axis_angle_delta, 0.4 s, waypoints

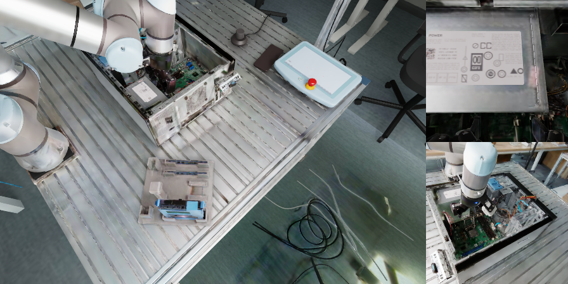R 413 -100 85, -25 0 -97, 0 100 0, 68. Camera 195 -617 728, 31 33 -89, 74 -67 0

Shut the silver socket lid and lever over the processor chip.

position: -0.2 -0.1 0.0; rotation: -0.04 -1.00 0.02 0.6; gripper: 6.5
